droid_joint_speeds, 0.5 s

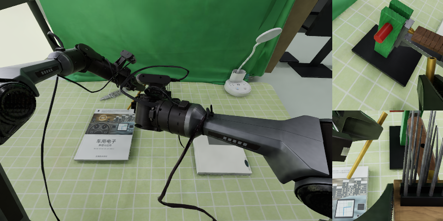R joints 61 117 -96 -51 58 84, 365 56 155, 74 -2 -68, -2 -100 0, 86. L joints -4 116 -94 -47 59 71, 470 129 145, 28 -67 -68, -83 -53 18, 8. Camera 13 38 515, 67 -2 -74, 1 -100 4

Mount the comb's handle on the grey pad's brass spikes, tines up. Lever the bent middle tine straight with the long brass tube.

[-0.02, 0.02, -0.02, 0.00, -0.01, -0.01, 0.55, 0.00, 0.00, 0.00, 0.00, 0.00, 0.00, 1.00]
